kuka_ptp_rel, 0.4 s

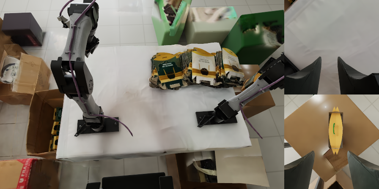R joints -60 106 53 10 -14 -12, 245 -677 24, 56 -51 -66, -67 -74 0, 58. L joints -6 95 97 -84 -25 -54, 303 325 211, 17 41 -90, 78 -61 -13, 28. Camera -225 132 872, 41 -6 -91, -8 -100 3

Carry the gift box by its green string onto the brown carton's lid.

END
